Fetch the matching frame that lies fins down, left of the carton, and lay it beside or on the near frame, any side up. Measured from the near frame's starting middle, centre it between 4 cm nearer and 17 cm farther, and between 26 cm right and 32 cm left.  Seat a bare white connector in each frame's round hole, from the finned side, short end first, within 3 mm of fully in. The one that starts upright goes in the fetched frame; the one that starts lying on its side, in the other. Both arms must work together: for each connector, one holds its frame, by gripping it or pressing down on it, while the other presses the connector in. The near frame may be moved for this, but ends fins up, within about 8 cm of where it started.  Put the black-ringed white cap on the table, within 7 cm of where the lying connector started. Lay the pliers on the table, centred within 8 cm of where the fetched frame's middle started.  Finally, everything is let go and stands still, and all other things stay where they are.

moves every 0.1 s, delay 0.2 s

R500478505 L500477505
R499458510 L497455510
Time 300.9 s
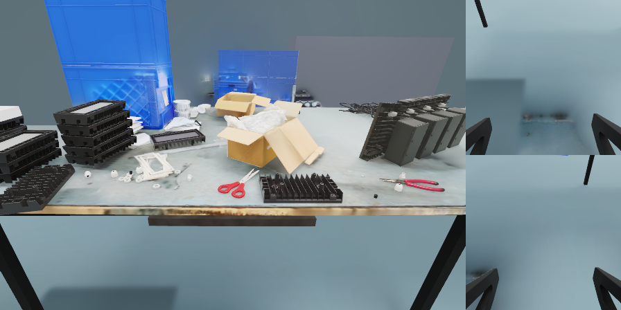C524 R578659326501535594600500499089e570650168 L453663326500537593600499501089e461649169 E500524

R500442515 L497438515
R501438518 L497437516
R501442516500500500500e509513540 L496441514e485512535
R501442515e510513545 L497442514e483512541
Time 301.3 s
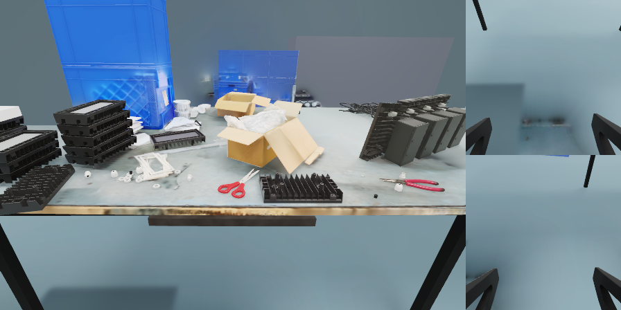C524 R577641330500536593600500499089e571653176 L454643331500538592600498500089e460652177 E500524

R501441516 L497440515
R501444515500500499500 L497440516501501501500
R500464511 L497462510
R500460510e621482548 L496459509499502503500e379481542
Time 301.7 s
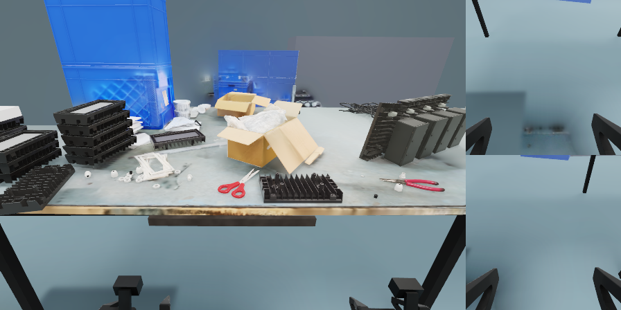C524 R578619336501535594600502498089e578656190 L453621336500537593600497502089e453656190 E500524

R501449512497499497500e632470568 L496448512498502504500e366469560
R501431517497499497500e634459589 L497430516498502503500e363458581
R501415520498499497500e631449607 L496416519498502503500e363447599
R502428516497499496500e618447594 L496426515497502504500e375445588
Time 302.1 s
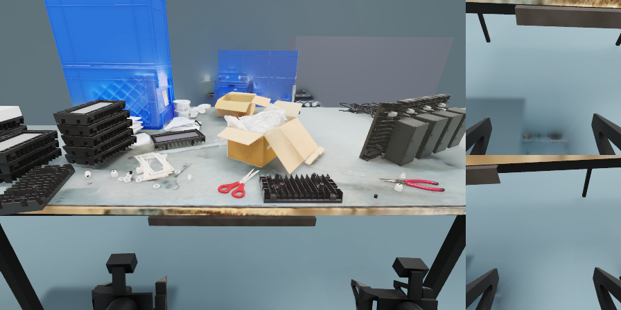C524 R578611338500535594600503498089e597654201 L452613338500536593600496501089e434654201 E500524

R503421516496499495500e600438594 L496418516497502505500e387431589
R504413517495500495500e584429587 L495409517496501505500e407425588
R505427513496500495500e560433564 L494423513496501505500e418418565
R509425512498498495500e554428553 L493419511497503506500e437422559
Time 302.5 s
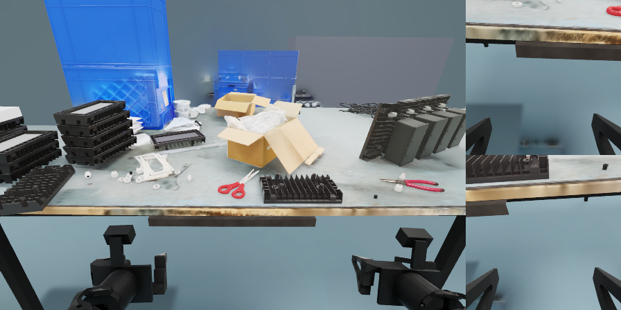C524 R577597342499536593600505499089e617645217 L453598342502537593600494500089e415645217 E500524

R507447508496500495500e532443528 L493443507495501506500e459436536
R510451506498498497500e527445517 L494443506497503504500e465437527
R505471503497499499500 L496461504498502503500
R501485502496502498500 L498481501497498502500
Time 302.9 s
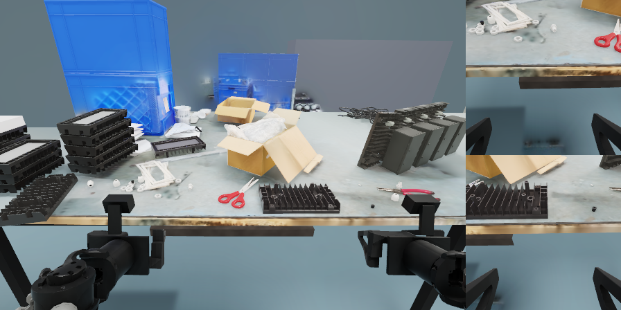C524 R580587344499538592600501500089e629638229 L453587346505540592600499495089e399638231 E500524

R510475498495498498500 L497477497496502501500
R505481496494497500500 L501480495494504500500
R508483498494502498500e506465490 L497483497496501503500
R504492500496504498500 L494489500496495503500
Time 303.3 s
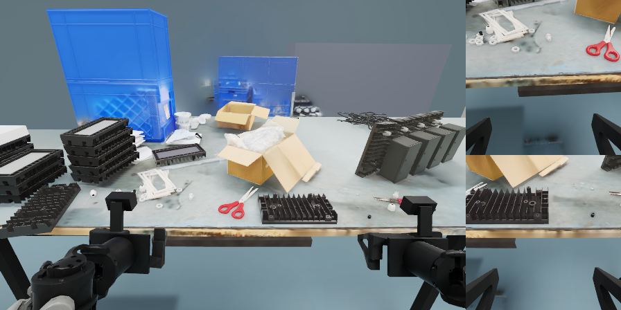C524 R582589344497543590600501503089e633636229 L456590346510545589599498490089e397635234 E500524

R505482496493498500500 L498479496495502501500
R505481496494498500500 L501479495494504500500
R509482498495502498500e507463492 L496482497496501502500
R504492500497503498500 L494488500497497503500
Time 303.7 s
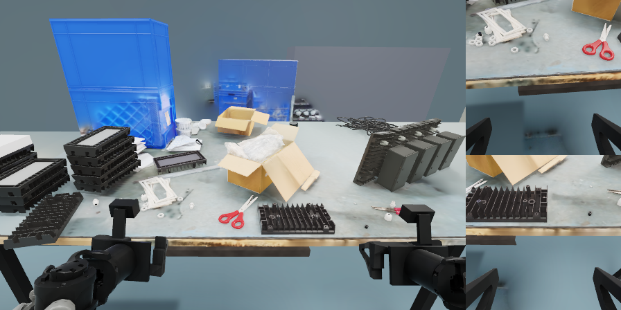C524 R583592343497548588600501503089e635632225 L455592344511549586599498488089e394631231 E500524

R497501499497501500500 L499495499495496501500
R508486490490498500500e527445488 L501483491492504500500
R511484491491498499500e533438491 L500483491493504501500
R513485495494500497500e534436490 L497487494494501503500e488458492
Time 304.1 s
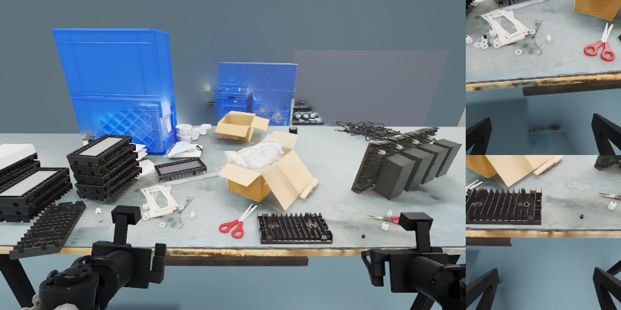C524 R582601343497552585600501503089e639629224 L454599344509553585600498491089e392630229 E500524

R509490500499501497500 L495491499495496504500e504472490
R512483490491498499500 L499483493494502500500
R509488488490498500500e524440491 L500483490492504500500
R507487497497500499500e527435492 L495486495495501503500
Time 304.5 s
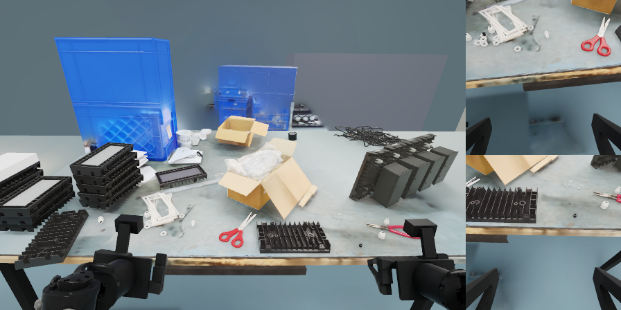C524 R586606339496559580600500505089e649619219 L455605340510558581599499488089e389628225 E500524

R504496500e525436490 L495490499495495504500
R513492488491498497500 L501483489488498503500e400298539
R524478479484497497500 L501473479480502505500e395267549
R527473477483497497500e534408491 L489459473477504506500e401256551
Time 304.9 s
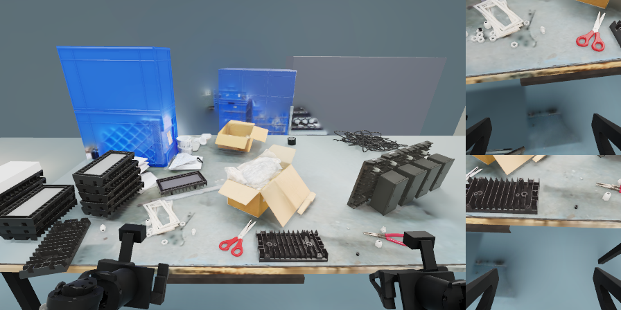C524 R587612335495563577600500506089e656608214 L455612335511563577599499487089e383622223 E500524

R517484487491498497500e529413493 L477469474477498508500e413267544
R516490483489498497500e527411491 L470476461470499508500e420268534
R513496486490498498500e521430495 L463491460469495509500e427283526
R518489485489498497500e516436494 L455491452464496509500e432281520
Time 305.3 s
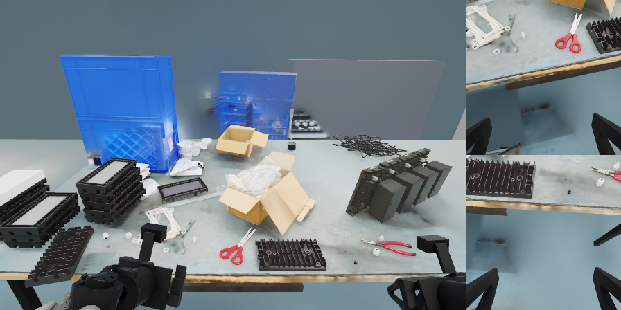C524 R597617331494575566600500509089e667598214 L468612340518564574597500476089e377613237 E500524

R512494488492499498500 L447500454465491511500e437290516
R507497493496499499500 L441509456467489511500e442303512
R501502496e511470505 L436519458468487510500e447319507
R501500497e514471509 L432528460470485510500e450338501
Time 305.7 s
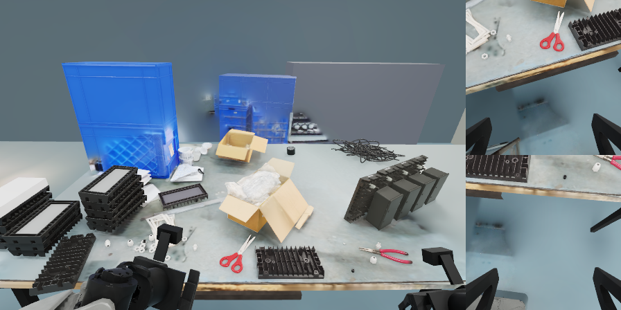C524 R600620328495580560599497512089e670584211 L472609337522569569595501469089e372599243 E500524

R502497498e515476512 L428535463472484509500e454357495
R504495500e515484513 L426540466474483508500e457377491
R502499500e513494512 L427543468476483508500e461394487
R500506499e510501510 L429539470478482507500e465405485
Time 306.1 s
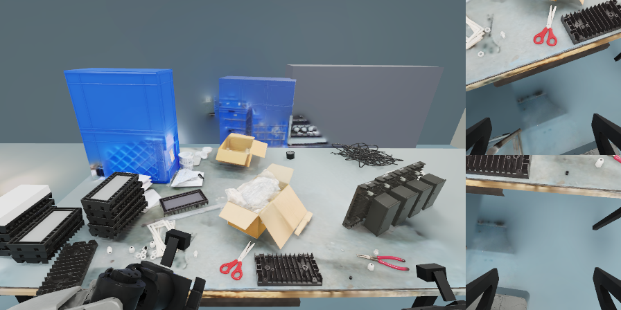C522 R598627331495580560599499511089e668583213 L471613337522574564594502466089e366590250 E500524

R499507498e510502509 L430533474480482506500e468414483
Re510500509 L432529478483482505500e470423481
Re509500509 L435527479484483504500e473431480
R508498490493499499500e506504499 L439511471478485505500e475424478
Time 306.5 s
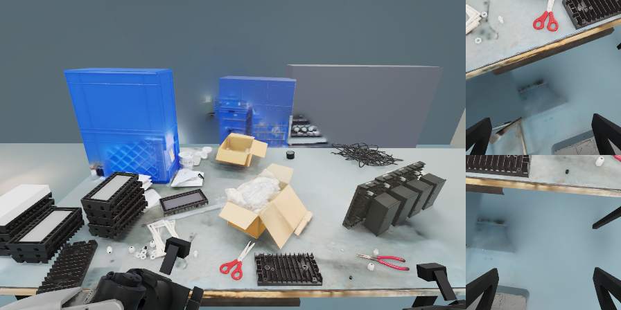C522 R598628331495580560599498511089e669580214 L469618334519578559594503466089e363581252 E500524

R515488481487498499500e504498491 L444495464473491503500e477417477
R512485488492499500500e506482495 L448492467475491503500e480417480
R506495494497500500500e508469502 L451495469477490503500e483421482
R501503495e507462506 L456497471478489504500e486423486
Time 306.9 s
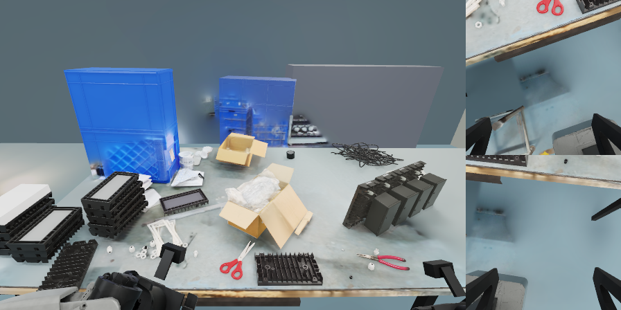C522 R602624327494585552599499513089e670577213 L466618331516583554594503467089e361573252 E500524

R508495488492498500500e503468499 L460487463473493502500e487419485
R509489491493498499500 L462486467475493503500e489419488
R504488498 L464492470477491504500e491426490
R504487495497500500500 L467493468476494503500e493431492
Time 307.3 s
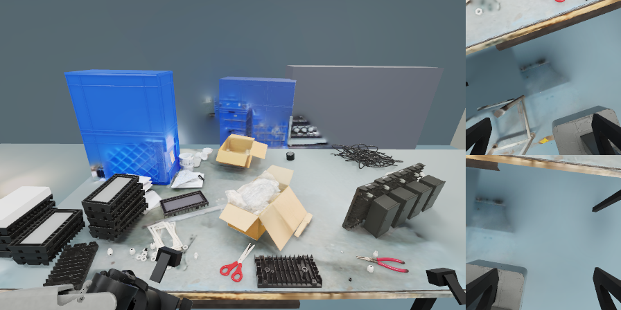C523 R603627317495589545599499514089e669569205 L462618323514587547594502467089e358564249 E500524

R504486495496499500500 L471502469477493504500e495440495
R508482496495499500500 L475501469477496503500e496445497
R506486497497499499500 L478504475481495504500e498453500
R505487496497499499500 L483503479483497504500e500460503
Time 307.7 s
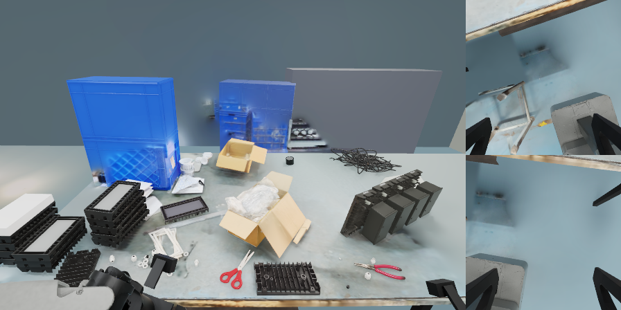C524 R608637320493591541599500516089e674571211 L462625320511593536595501470089e362561249 E500524

R503487496497499500500 L488499485487498503500
R503487499e501477504 L496490497495499502500
R501491502e501485504 L499490504
R500493502 L499496500
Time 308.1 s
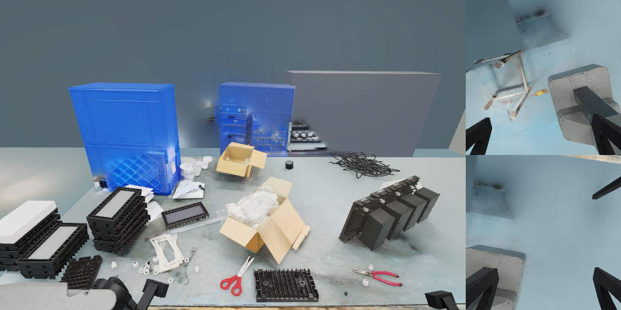C524 R612648315494593537599500516089e675574208 L459639314507598520596500471089e364563252 E500524

R500488506 L498499499
R499492505 L498500499
R499494503
R499496502
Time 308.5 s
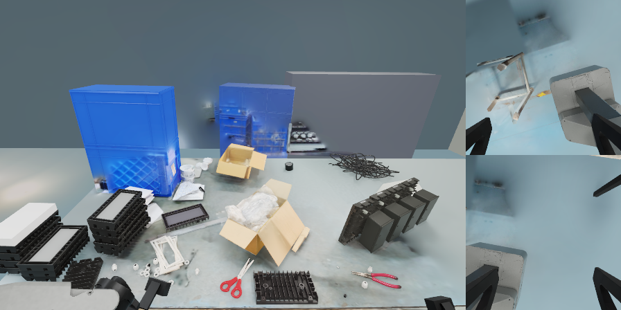C524 R605646315494593537599500516089e668571208 L453636314506598520595500470089e357559253 E500524

R499497501
R500498501
hold
hold
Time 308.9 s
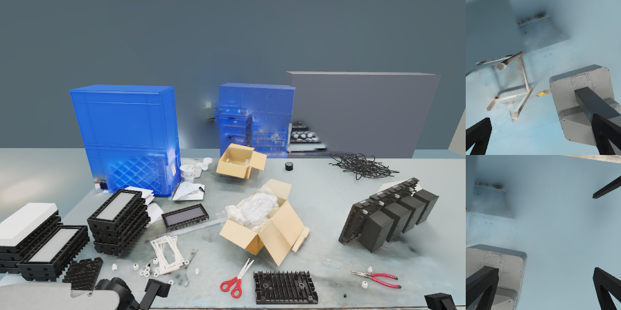C524 R605645316494593537599500516089e668570209 L453637314506598520595500470089e357559252 E500527

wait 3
E500668
E500668
E500626
E500550
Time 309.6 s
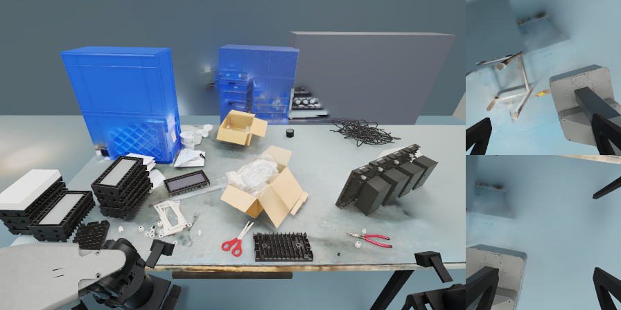C532 R609644317494593537599500516089e673570210 L457636314506598520596500471089e361558252 E500539

E500508
hold
hold
B505501500
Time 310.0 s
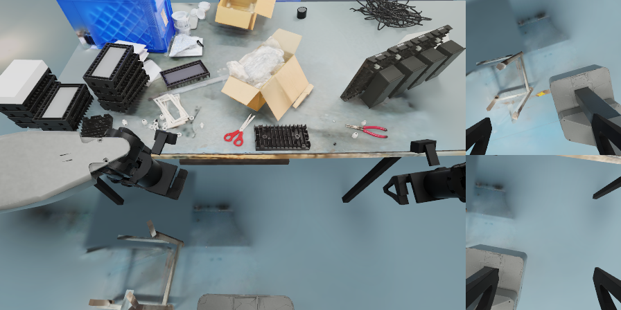C558 R608639311494592537599500516089e671565204 L455631309506598520595500470089e359553248 E500558

B510502500
B515503500
B518504500
B519505500
B519505500
B519505500
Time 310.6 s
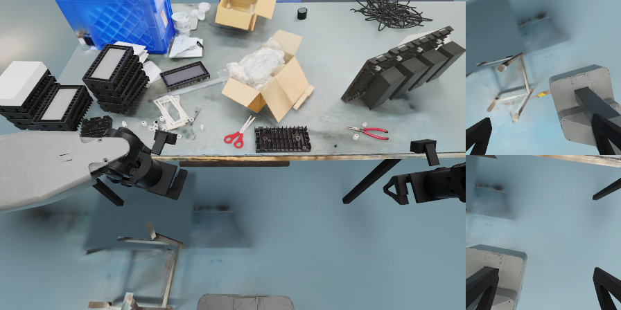C558 R610641314493593537599500517089e674566207 L458632311506598520596500471089e362555248 E500558

B519505500
B519506500
B519506500
B520506500
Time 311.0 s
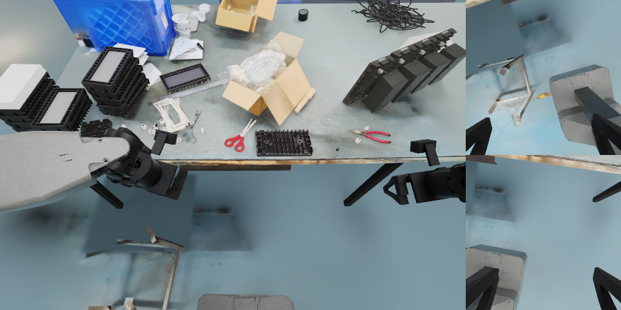C557 R613638316494593538599500515089e675563208 L460630314507598520595500470089e364552253 E500558

B520505500
B520505500
B519505500
B519505500
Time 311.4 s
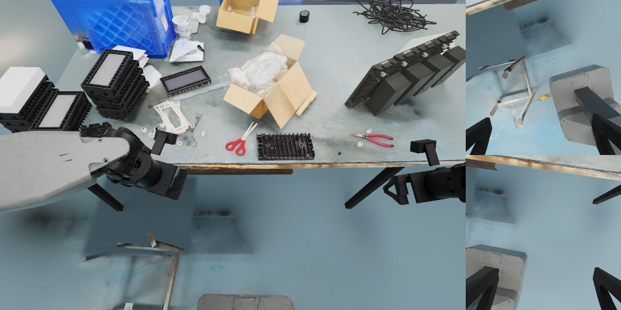C558 R610638312494592537599500516089e673563205 L457630310507598520595500470089e361552249 E500558

B519506500
B519506500
B519506500
B519505500
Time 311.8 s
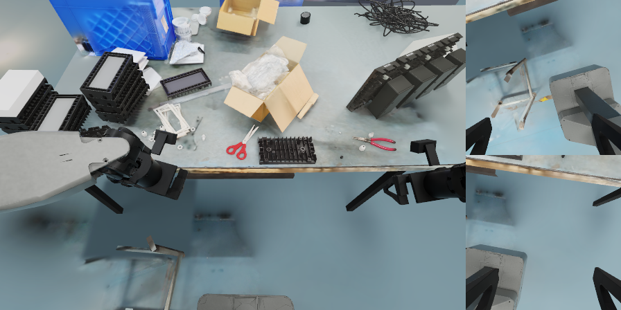C558 R609637313494592537599500516089e672562205 L456628309506598520596500471089e361551247 E500558

B519505500
B520505500
B520505500
B520506500
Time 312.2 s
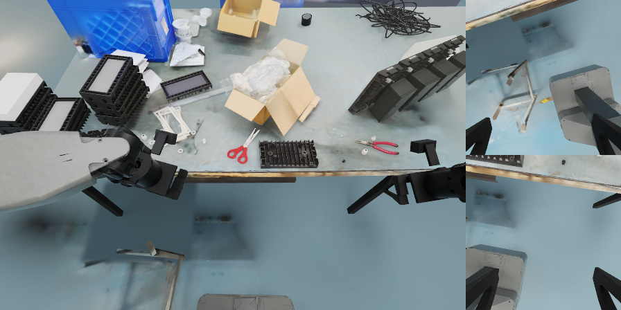C558 R611641314494592537599500516089e674566206 L458633312507598520595500470089e362555250 E500558

B519506500
B519506500
B519505500
B519505500
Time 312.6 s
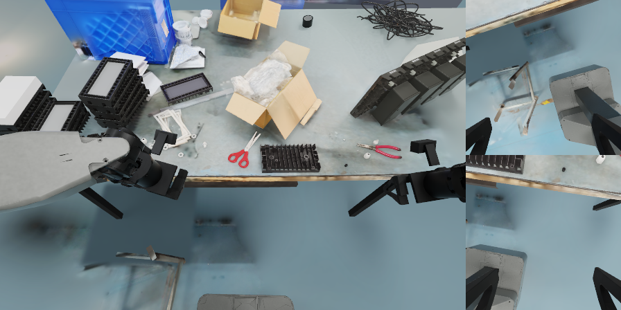C557 R609639318493592537599500517089e673564211 L457630314506598520596500471089e362553252 E500558

B519505500
B519505500
B519505500
B520506500
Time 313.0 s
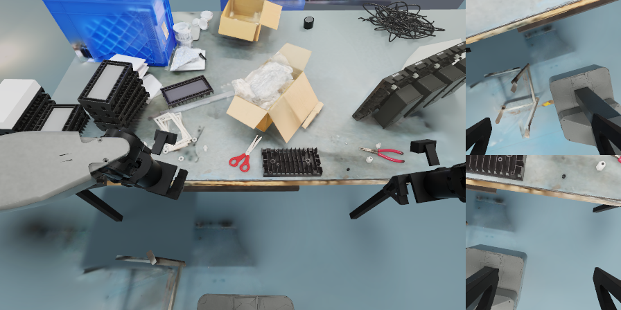C558 R611637315493592537599500517089e675562208 L459628311506598520596500471089e363551249 E500558

B520506500
B520506500
B519505500
B519505500
